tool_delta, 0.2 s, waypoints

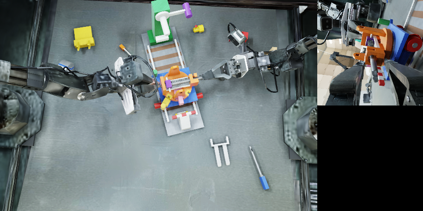R 136 850 302, -98 2 -19, -3 97 24, 30. L -3 834 271, 86 47 20, -24 2 97, 0. Camera 948, 1 97 25, 100 -1 0

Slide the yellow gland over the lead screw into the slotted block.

R501498500500501453501 L500500500500500500500
